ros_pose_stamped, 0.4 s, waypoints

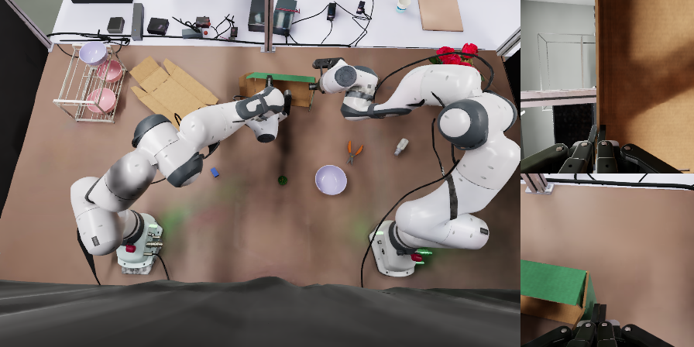R 643 -225 137, 50 8 -86, 13 -99 -1, 1. L 671 -1 156, 97 -2 -24, -24 2 -97, 4. Camera -147 4 1219, 32 2 -95, 3 -100 -1
right_pose: {position: {x: 0.6426, y: -0.2247, z: 0.1368}, orientation: {x: -0.963, y: -0.060, z: -0.262, w: 0.023}}
right_gripper: {position: 0.0011}
left_pose: {position: {x: 0.6711, y: -0.0011, z: 0.1558}, orientation: {x: -0.547, y: 0.566, z: -0.440, w: 0.433}}
left_gripper: {position: 0.0038}

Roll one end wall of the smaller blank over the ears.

right_pose: {position: {x: 0.6332, y: -0.2277, z: 0.1447}, orientation: {x: -0.960, y: -0.061, z: -0.273, w: 0.019}}
right_gripper: {position: 0.0016}
left_pose: {position: {x: 0.6645, y: 0.0007, z: 0.1513}, orientation: {x: -0.554, y: 0.576, z: -0.431, w: 0.420}}
left_gripper: {position: 0.0000}
